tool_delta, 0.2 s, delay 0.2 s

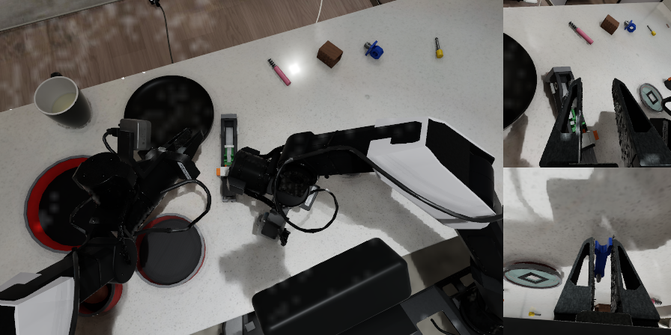R 76 678 192, 10 95 30, -90 -5 43, 12. L -101 548 244, 48 27 83, 83 -46 -33, 23. Camera 718, 0 95 32, 100 0 0

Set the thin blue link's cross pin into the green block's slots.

R499503495497503506488 L500500500500500500501
